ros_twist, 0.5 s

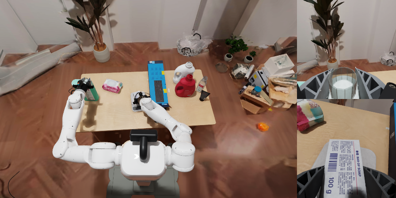R 566 51 58, 67 30 -68, 41 -91 0, 58. L 610 448 270, 97 -4 -24, -4 -100 0, 35. Camera -179 -6 1351, 50 -2 -87, 0 -100 2

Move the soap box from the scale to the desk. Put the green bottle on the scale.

right_twist: {linear: {x: 0.000, y: 0.001, z: 0.077}, angular: {x: 0.00, y: 0.00, z: 0.00}}
right_gripper: {position: 0.018}
left_twist: {linear: {x: 0.000, y: 0.009, z: 0.011}, angular: {x: -0.03, y: 0.00, z: 0.00}}
left_gripper: {position: 0.000}
